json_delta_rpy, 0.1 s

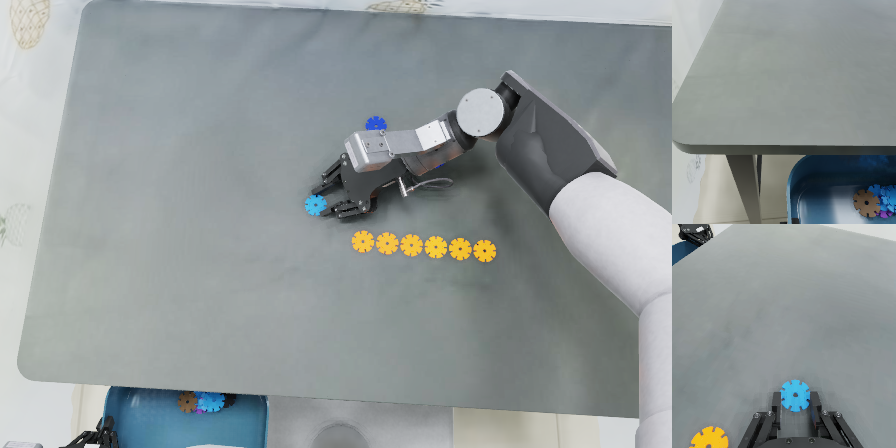R 398 35 13, -30 79 -54, 93 37 2, 26. L 71 340 -61, 74 -6 -67, -1 -100 7, 3. Camera 147 6 854, 25 2 -97, 4 -100 -1

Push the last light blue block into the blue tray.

{"right": {"position": {"x": -10.3, "y": 10.7, "z": 0.0}, "rotation": {"roll": -0.1, "pitch": -0.3, "yaw": 1.9}}, "left": {"grip": 0.00}}
